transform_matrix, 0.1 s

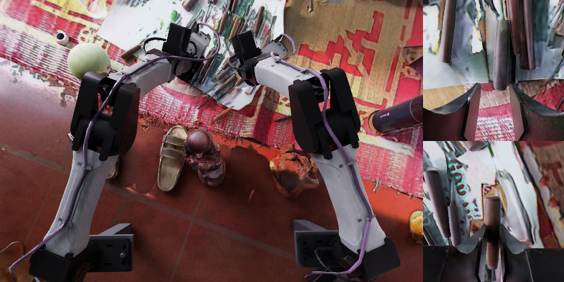R 540 -139 58, 48 -29 -83, -73 -66 -19, 15. L 547 84 62, 44 -26 -86, -61 -79 -7, 38. Camera 177 12 835, 15 -1 -99, -2 -100 1
right matrix: 0.491 -0.730 0.476 0.540 -0.694 -0.658 -0.293 -0.139 0.527 -0.187 -0.829 0.058; gripper: 0.015
left matrix: 0.659 -0.606 0.445 0.547 -0.553 -0.792 -0.260 0.084 0.510 -0.074 -0.857 0.062; gripper: 0.038

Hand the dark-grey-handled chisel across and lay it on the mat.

right matrix: 0.515 -0.632 0.579 0.560 -0.636 -0.734 -0.236 -0.158 0.575 -0.246 -0.780 0.105; gripper: 0.000
left matrix: 0.659 -0.605 0.447 0.547 -0.551 -0.793 -0.260 0.084 0.512 -0.075 -0.856 0.063
